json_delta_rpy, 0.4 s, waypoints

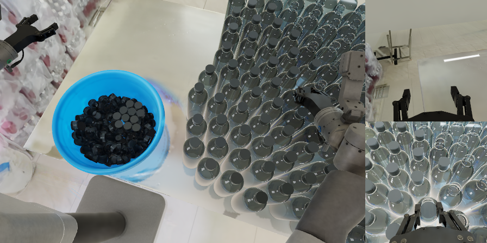R 544 -581 252, 78 13 -61, 16 -99 0, 27. L 574 222 231, 97 -15 -21, -15 -99 0, 72. Camera 169 -362 799, 34 12 -93, 29 -96 -1

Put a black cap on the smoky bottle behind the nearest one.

{"right": {"position": {"x": 6.7, "y": 0.4, "z": -6.2}, "rotation": {"roll": -0.1, "pitch": 0.2, "yaw": -0.1}, "grip": 0.20}}
